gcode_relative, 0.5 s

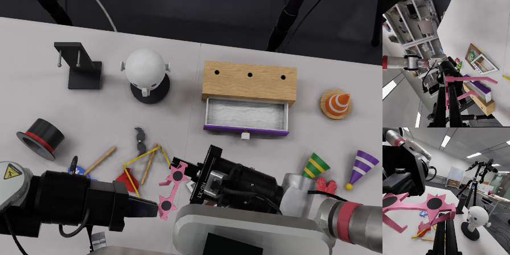R 240 54 184, 22 97 9, 95 -24 22, 0. L 149 89 219, 2 -95 -30, 29 29 -91, 4. Camera 129 11 934, 24 3 -97, 13 -99 0

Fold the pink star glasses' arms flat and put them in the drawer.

T1 G91 G1 X-19.4 Y0.0 Z12.4
T2 G91 G1 X0.0 Y0.0 Z0.0 A0.0 B0.0 C0.0 S0.0
